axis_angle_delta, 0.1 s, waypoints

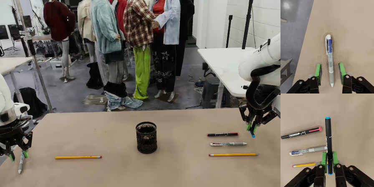R 528 -433 76, 2 12 -99, -20 -97 -12, 10. L 440 471 27, 0 0 -100, 42 -91 0, 36. Camera -140 -56 555, 90 6 -43, 4 -100 -6

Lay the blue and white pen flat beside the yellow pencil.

right position: -1.9 3.5 0.5; rotation: -0.94 -0.13 -0.31 0.9; gripper: 0.0
left position: 0.0 -0.1 -0.8; rotation: -0.48 0.17 -0.86 0.6; gripper: 3.2
